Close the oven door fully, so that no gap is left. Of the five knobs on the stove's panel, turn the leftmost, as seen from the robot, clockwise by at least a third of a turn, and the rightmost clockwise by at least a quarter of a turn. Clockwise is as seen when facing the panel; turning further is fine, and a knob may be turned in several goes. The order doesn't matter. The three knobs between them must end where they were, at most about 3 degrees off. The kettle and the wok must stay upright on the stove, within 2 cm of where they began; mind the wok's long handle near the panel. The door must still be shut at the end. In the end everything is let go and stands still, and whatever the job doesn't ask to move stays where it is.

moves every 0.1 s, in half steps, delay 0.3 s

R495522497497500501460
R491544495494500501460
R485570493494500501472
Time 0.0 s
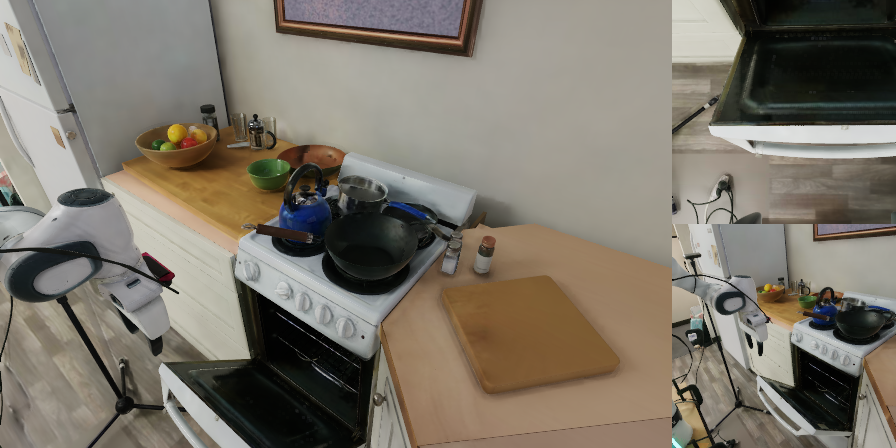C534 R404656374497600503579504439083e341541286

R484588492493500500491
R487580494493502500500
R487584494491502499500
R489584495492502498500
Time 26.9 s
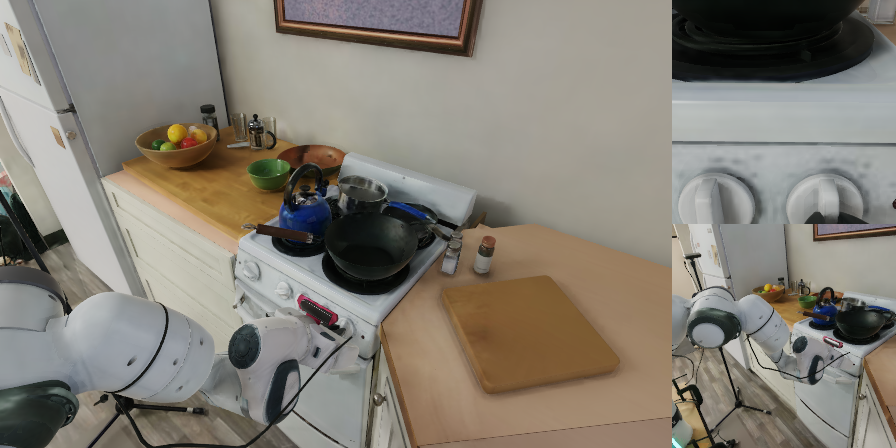C534 R504681402549561562575505434010e413584309

R498498496577594596500
R498498496577596596505
R498498496579596598500
R499498497579596598500
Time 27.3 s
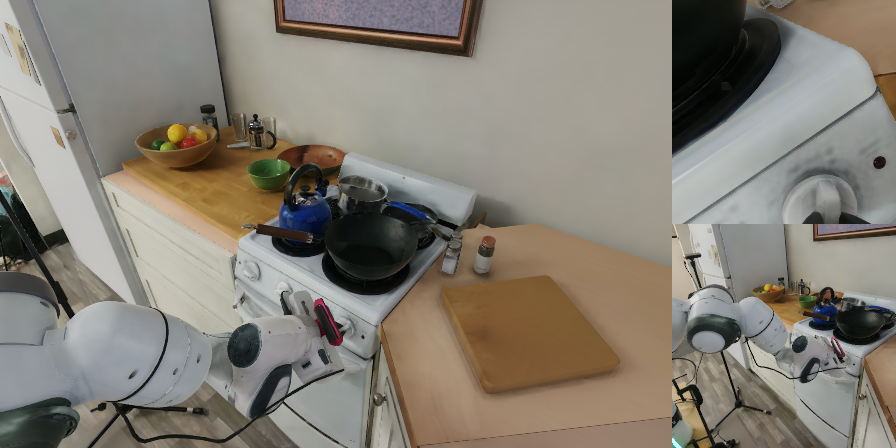C534 R504681402549562561537549421012e414584306

R499498497566580583500
R499496497555564567500
R499496497537540544500
R499496497521524527500
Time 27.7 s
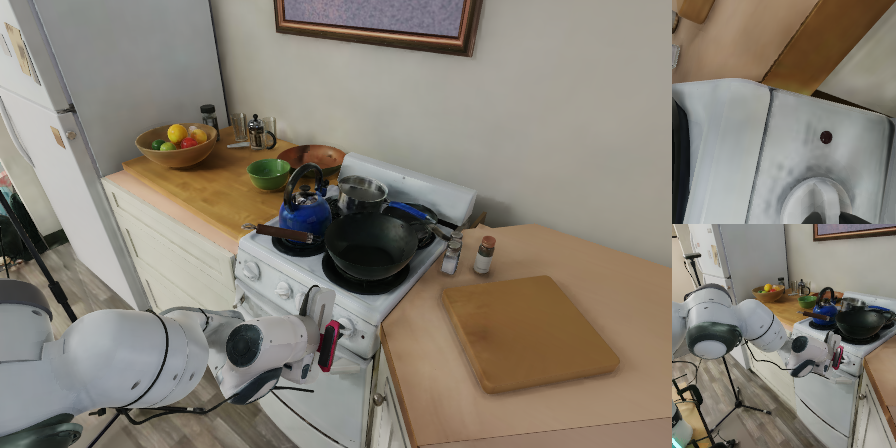C534 R504681402550562561465578449013e415585302

R499496497514514516500
R499496497510508511500
R499496497506506509500
R499496497507506507500
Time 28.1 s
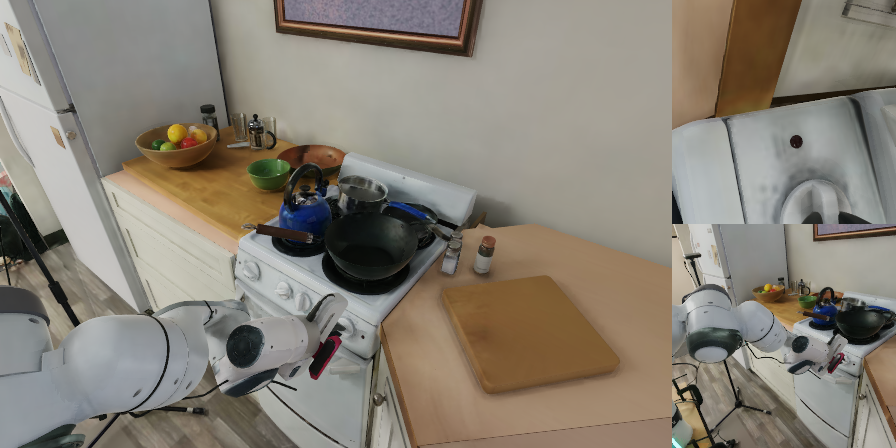C534 R504681402549562561447577465013e416585301

R499496497506506506500
R499496497506506506500
R499496497506506506500
R499496497506506506500
R499496497506506506500
R499496497506506506500
R499496497506506506500
R498496496506506506514
R495494492506506506507
R490490487506504506500
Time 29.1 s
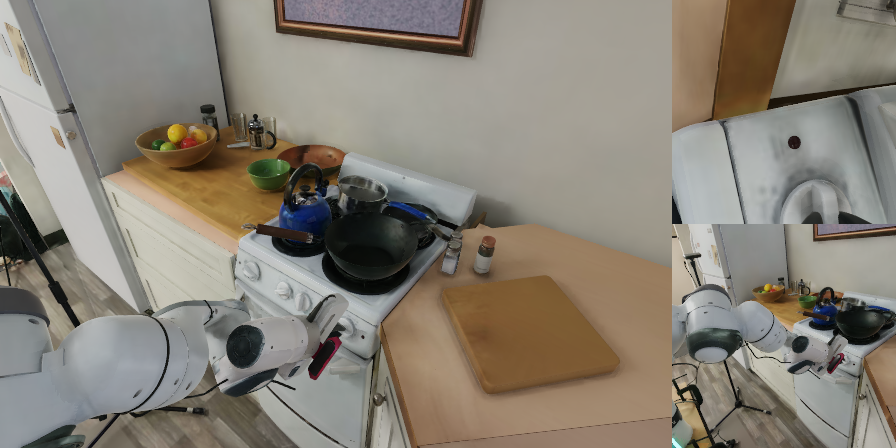C534 R504681402549562561446577466013e416585301

R485482482506504506500
R475472468506504506500
R466464460504504505500
R460454454503502502519
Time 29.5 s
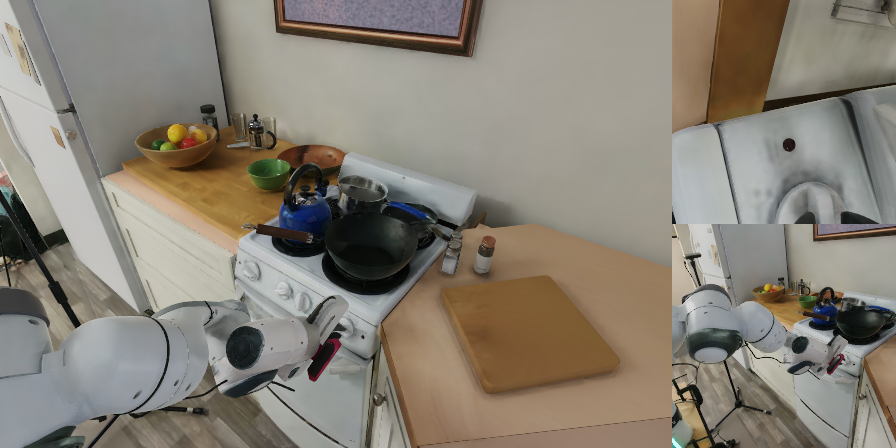C534 R504682401549562561445576467020e416585300

R455446451503502502519
R456446457502502501510
R457448459
R464458471
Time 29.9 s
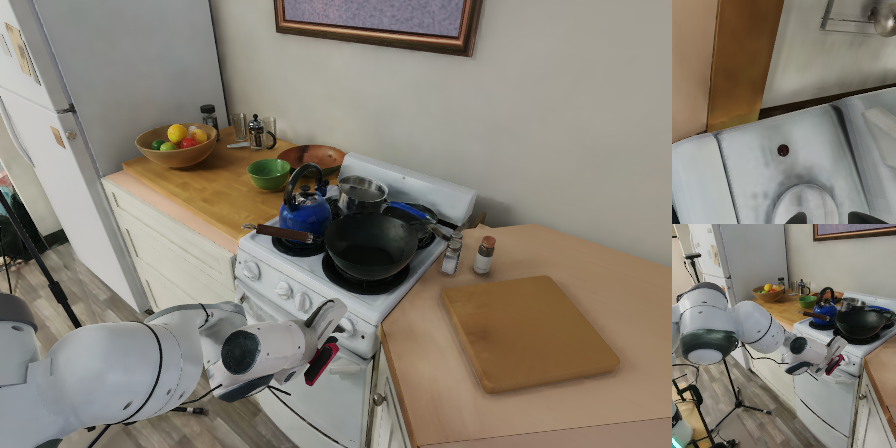C534 R502679397548562562443576468038e415582296

R470468479
R476476485
R478480489
R483480490
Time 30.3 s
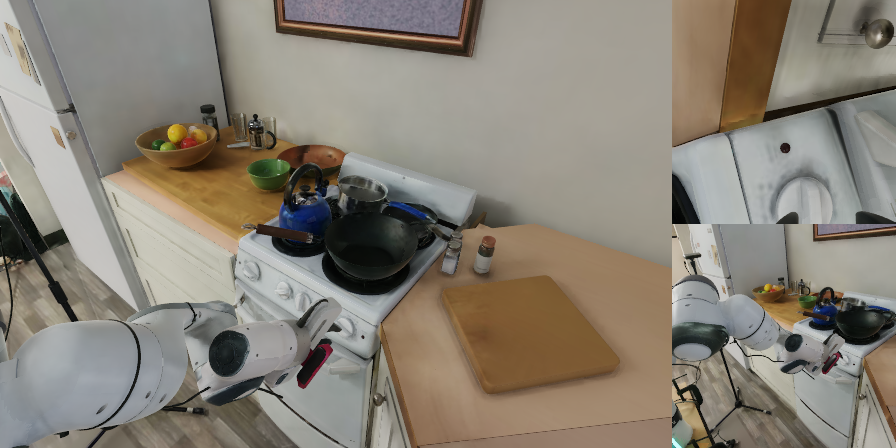C534 R499676393548563561443576467039e413578293

R485478491
R485478491
R485478491
R485478491
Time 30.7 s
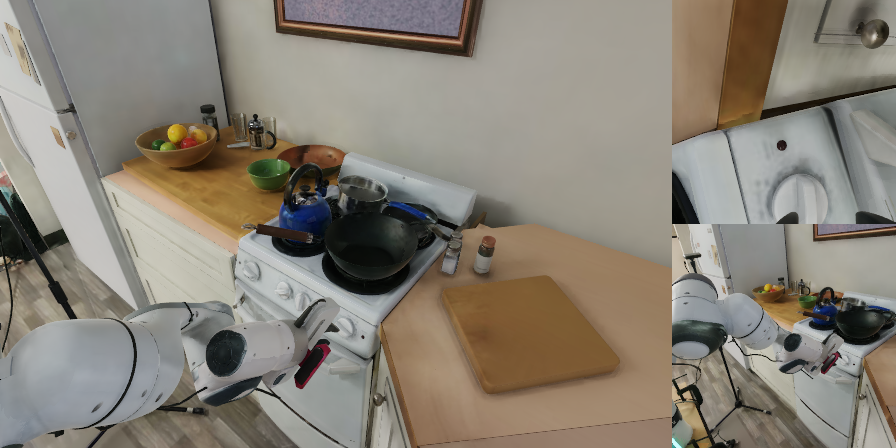C534 R498676393548563561443575467039e412577293

R485476491
R485476491
R487480490
R489484491
R490486494
R490486494
R490486494
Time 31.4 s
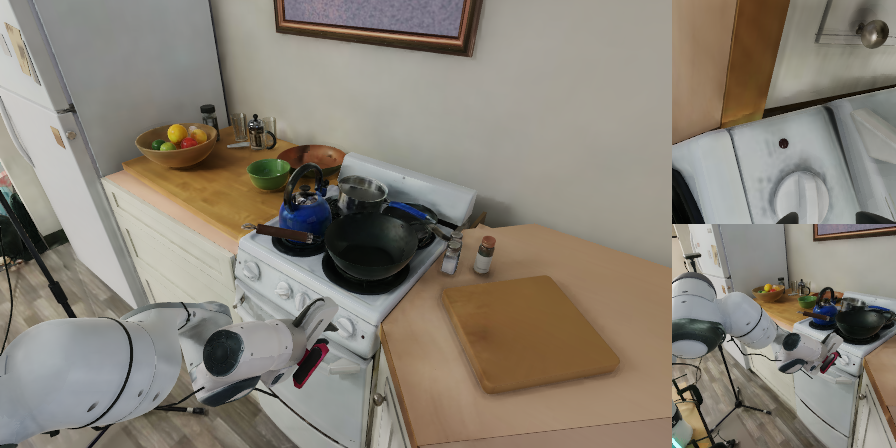C534 R498675392548563561443576467039e411576292

R491486495
R491486495
R491486495
R491486495
R491486495
R491488495
R493490496
R495494497
hold
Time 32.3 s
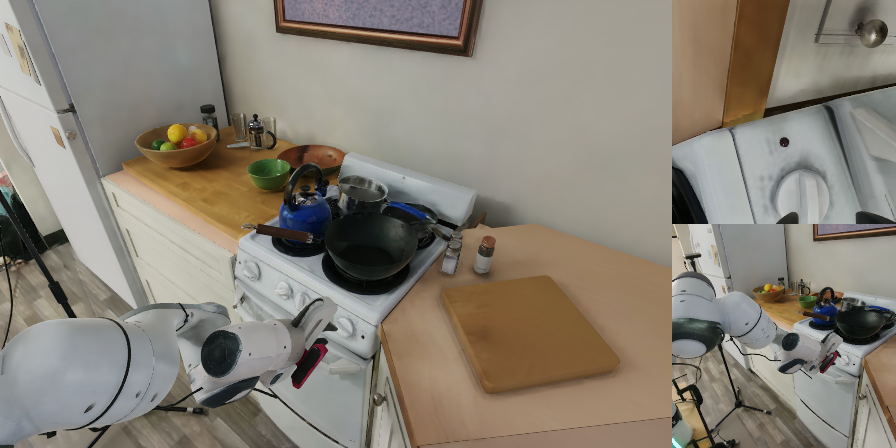C534 R497674392549562561443576469039e411576292

hold
hold
hold
hold
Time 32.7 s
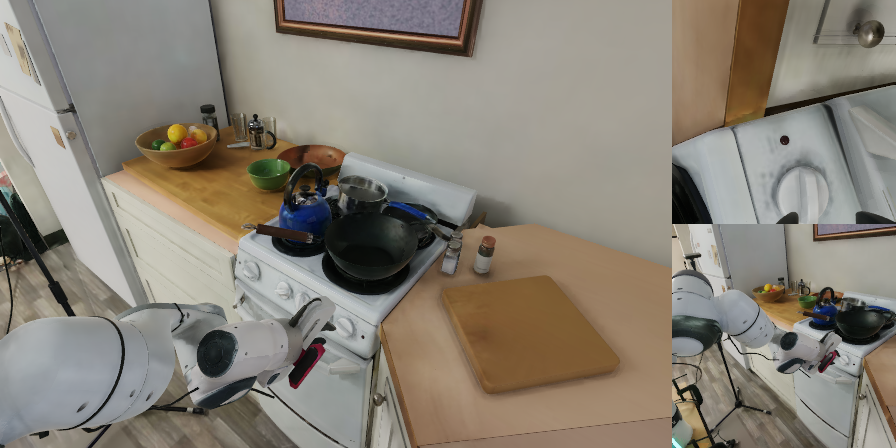C534 R496673392549562561442576469039e410575291

hold
hold
hold
hold
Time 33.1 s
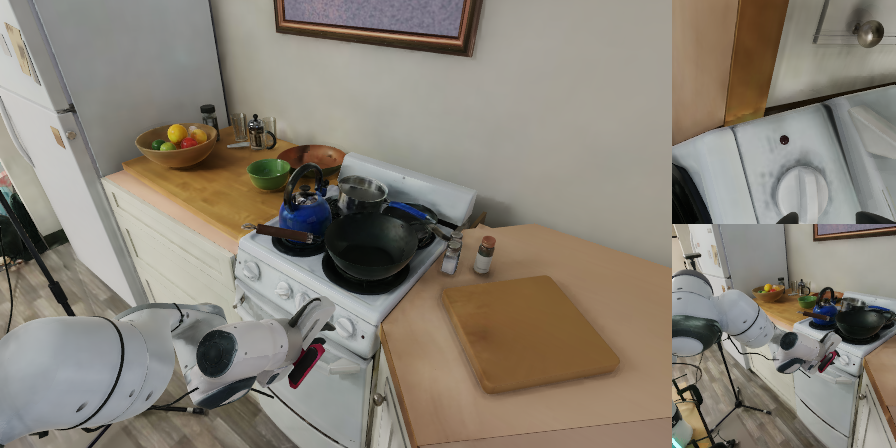C534 R496673392549562561442576469039e410574291

hold
hold
hold
hold
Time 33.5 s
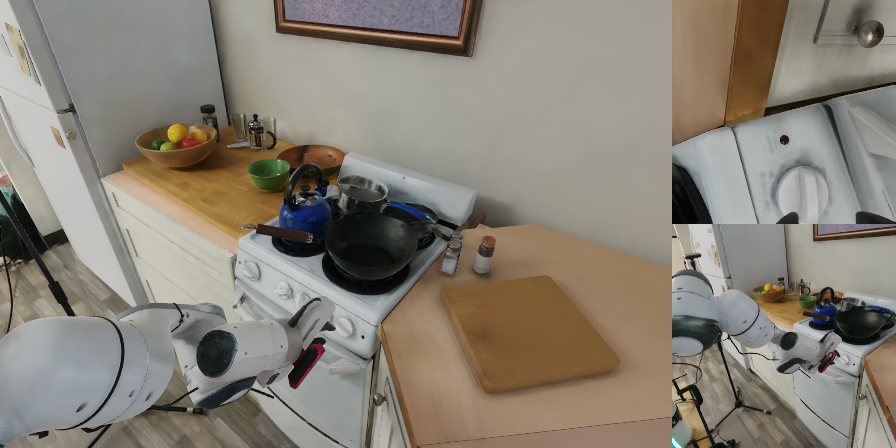C534 R496673392549562561443576469039e410574291

hold
hold
hold
hold
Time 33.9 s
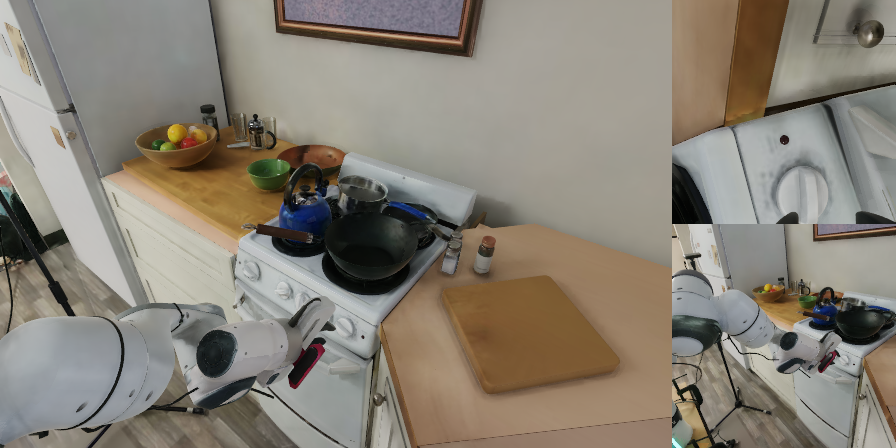C534 R496673392549562561443576469039e410574291

done
